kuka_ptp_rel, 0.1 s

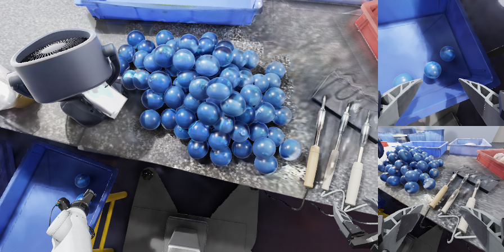R joints -131 -76 150 -122 10 29 72, 251 -400 119, 74 34 -58, 39 -92 -4, 79. L joints 121 -93 -123 -83 -41 28 17, 107 438 -254, 25 32 -92, 88 -47 8, 78. Camera 198 8 771, 28 6 -96, 17 -99 -1

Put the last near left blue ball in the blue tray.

L: PTP_REL {A1 4.04, A2 -0.11, A3 1.48, A4 -4.63, A5 0.98, A6 0.13, A7 -2.37}
L: GRIP(78.5)
